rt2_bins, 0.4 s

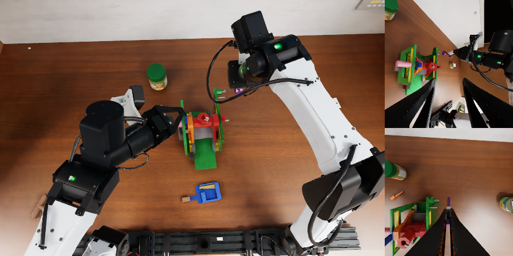R 435 -111 215, 42 1 -91, 4 -100 0, 7. L 287 70 291, 61 -66 -44, 3 -53 85, 47. Camera 67 31 785, 36 0 -93, -2 -100 -1

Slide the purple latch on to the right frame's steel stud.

0 128 133 122 128 128 128 255 128 129 128 128 128 128 130
